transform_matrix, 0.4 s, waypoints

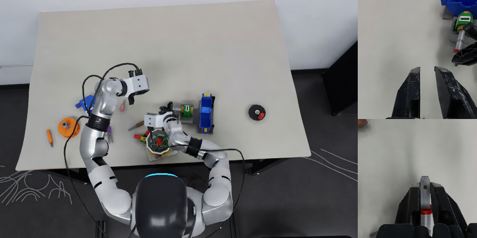R 383 29 76, 69 29 -67, 71 -6 71, 10. L 410 78 218, 37 -60 -71, -93 -18 -33, 15. Camera -10 -36 1051, 34 0 -94, -1 -100 -1
right matrix: -0.164 0.706 0.689 0.383 0.957 -0.056 0.285 0.029 0.240 0.706 -0.667 0.076; gripper: 0.010
left matrix: -0.067 -0.926 0.371 0.410 -0.778 -0.184 -0.601 0.078 0.625 -0.329 -0.708 0.218; gripper: 0.015

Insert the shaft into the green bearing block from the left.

right matrix: -0.157 0.707 0.690 0.383 0.957 -0.063 0.284 0.014 0.244 0.705 -0.666 0.076; gripper: 0.000
left matrix: -0.066 -0.927 0.369 0.410 -0.778 -0.184 -0.601 0.078 0.625 -0.327 -0.709 0.218; gripper: 0.016
